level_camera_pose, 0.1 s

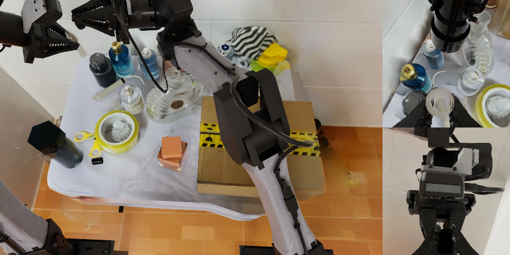R -220 374 416, -97 -14 -21, -19 -16 97, 12. L -262 444 415, 72 63 29, 32 7 -94, 17. Camera 678, -1 90 43, 100 1 0
R445593354403486479481484597012 L434611354572563529532507406017

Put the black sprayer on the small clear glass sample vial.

R442594354403486481483487598007 L434611354572563529532507406003
